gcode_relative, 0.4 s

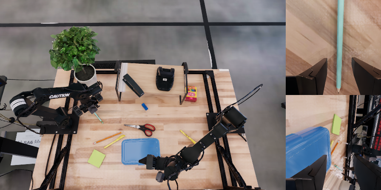R -226 3 134, 9 88 -46, 1 46 89, 32. L 101 326 29, 0 2 -100, -65 76 1, 29. Camera -291 14 1051, 42 -1 -91, -1 -100 1

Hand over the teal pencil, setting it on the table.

T1 G91 G1 X20.4 Y-0.9 Z-2.6 A0.2 B0.3 C0.4 S31.9
T2 G91 G1 X-0.2 Y0.9 Z-13.3 A0.0 B0.0 C0.0 S30.0
